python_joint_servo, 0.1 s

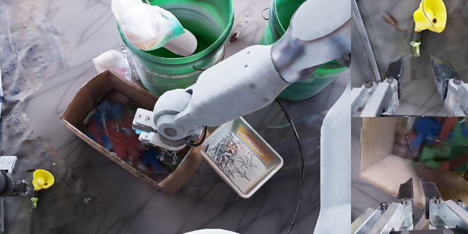R joints 25 69 -107 99 107 -38 15, 324 -67 156, -8 7 -99, 87 -49 -10, 10. L joints -27 -41 125 -93 -123 20 -16, 337 350 103, 0 0 -100, -21 -98 0, 33. Camera 103 -26 1188, 31 -7 -95, -24 -97 0
right.servo_j([0.443, 1.202, -1.863, 1.723, 1.875, -0.665, 0.261])
right.gripper.move(0.010)
left.servo_j([-0.478, -0.723, 2.174, -1.615, -2.151, 0.342, -0.279])
left.gripper.move(0.033)

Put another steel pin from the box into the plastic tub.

right.servo_j([0.433, 1.279, -1.925, 1.663, 1.902, -0.600, 0.234])
left.gripper.move(0.032)
